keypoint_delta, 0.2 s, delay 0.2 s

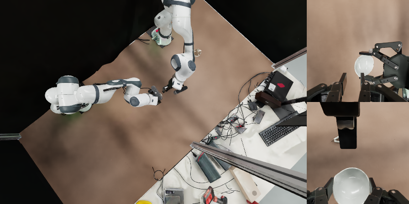R 46 1254 280, 50 82 28, 50 0 -87, 67. L 99 1188 311, -42 87 -25, -76 -48 -44, 30. Camera 1445, 0 98 18, 100 0 0

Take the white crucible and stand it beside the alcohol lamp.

R499501500520500465480500535 L489525492496498499503503503
